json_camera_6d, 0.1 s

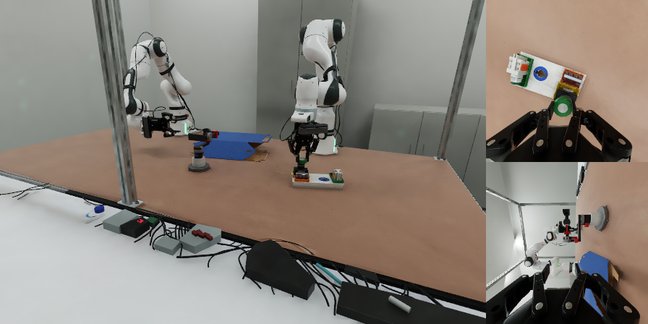R -356 -200 1554, 93 10 -35, 1 95 31, 60. L 260 -11 1237, 0 95 32, -97 8 -23, 43. Camera 487, 0 -95 -32
{"right": {"position": [-0.356, -0.200, 1.554], "rotation": [-0.362, 0.293, -0.885, 0.011, 0.951, 0.310], "gripper": 0.060}, "left": {"position": [0.260, -0.011, 1.237], "rotation": [0.243, 0.312, -0.918, -0.970, 0.082, -0.228], "gripper": 0.043}}

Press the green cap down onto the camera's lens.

{"right": {"position": [-0.356, -0.200, 1.554], "rotation": [-0.362, 0.293, -0.885, 0.011, 0.950, 0.311], "gripper": 0.060}, "left": {"position": [0.258, -0.001, 1.236], "rotation": [0.242, 0.307, -0.920, -0.970, 0.077, -0.230], "gripper": 0.003}}
